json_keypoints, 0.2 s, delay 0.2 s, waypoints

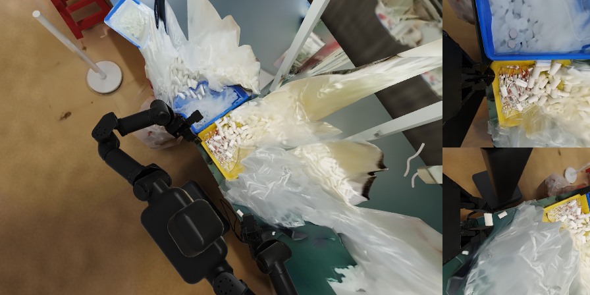R 204 -175 121, 16 29 -94, 90 -43 2, 32. L 279 317 39, 20 -44 -87, -12 -90 43, 0. Camera 212 46 1458, 10 12 -99, 77 -64 0
{"right": {"points": [184.6, -209.5, 234.1, 180.4, -164.1, 120.2, 226.9, -186.3, 121.2]}, "left": {"points": [254.5, 370.2, 144.1, 277.7, 308.2, 43.5, 280.1, 326.1, 35.0]}}

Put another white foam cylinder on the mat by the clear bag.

{"right": {"points": [170.8, -253.0, 153.8, 168.9, -210.9, 39.6, 206.2, -228.0, 40.1]}, "left": {"points": [255.4, 368.9, 144.8, 278.7, 307.8, 43.6, 280.9, 325.9, 35.3]}}
